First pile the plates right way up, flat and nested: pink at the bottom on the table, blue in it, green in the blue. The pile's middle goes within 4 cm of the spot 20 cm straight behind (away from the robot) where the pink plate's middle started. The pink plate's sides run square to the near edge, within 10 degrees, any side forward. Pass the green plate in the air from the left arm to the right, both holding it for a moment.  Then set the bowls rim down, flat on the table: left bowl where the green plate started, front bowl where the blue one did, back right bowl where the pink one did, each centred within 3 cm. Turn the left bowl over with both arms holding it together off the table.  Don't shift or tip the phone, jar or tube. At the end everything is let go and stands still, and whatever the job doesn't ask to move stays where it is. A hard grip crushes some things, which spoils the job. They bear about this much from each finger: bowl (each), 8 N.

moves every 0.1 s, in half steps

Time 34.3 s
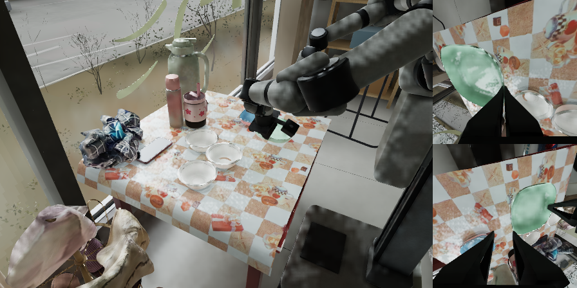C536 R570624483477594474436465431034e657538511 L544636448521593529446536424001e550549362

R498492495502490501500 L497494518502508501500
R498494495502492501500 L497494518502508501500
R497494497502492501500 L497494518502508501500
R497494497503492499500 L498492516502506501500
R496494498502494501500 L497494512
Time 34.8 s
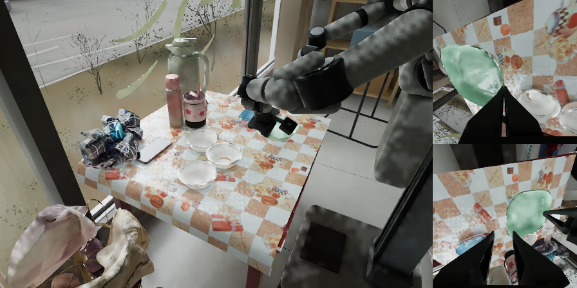C536 R570623481479594473440466428034e656538512 L545636451523593528442536427001e549550365

R497496501 L496494509
R499496502 L496496505
R497496501 L498496506
R498496499 L497496507
R497496501 L495496507
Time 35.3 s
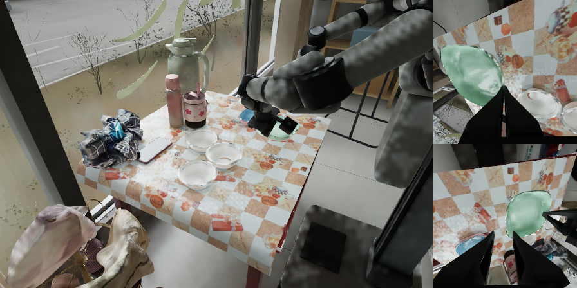C536 R570623481479594473441466427034e656538512 L545635451523593528442536427001e549550365

L496496505
hold
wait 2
R491518496499500497500
R482532491498500495500
R484532487
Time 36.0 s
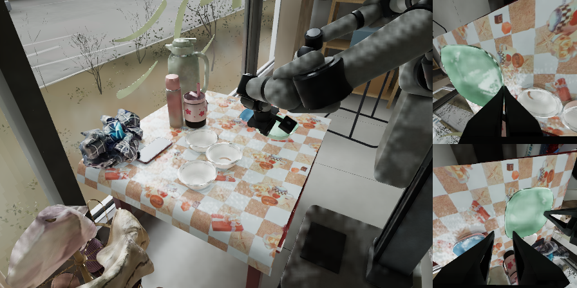C536 R567625481479594473441466427034e653540512 L544635451522593529442536427001e549550365

R494532483
R497530492
R499528493
R499524491
R499520493
